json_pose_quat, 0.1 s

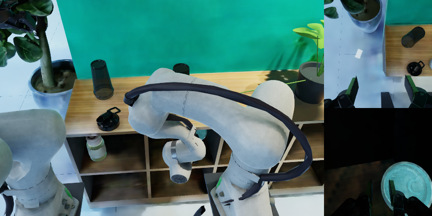R 498 -233 44, 94 -28 -18, -28 -96 1, 34. L 350 366 691, 50 1 -86, 3 -100 1, 88. Camera -427 -18 1092, 73 -6 -68, -8 -100 0
{"right": {"position": [0.498, -0.233, 0.044], "rotation": [0.096, 0.759, -0.105, 0.635], "gripper": 0.034}, "left": {"position": [0.350, 0.366, 0.691], "rotation": [0.001, -0.965, -0.016, -0.261], "gripper": 0.088}}

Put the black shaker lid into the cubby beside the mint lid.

{"right": {"position": [0.498, -0.236, 0.046], "rotation": [0.098, 0.759, -0.110, 0.634]}}
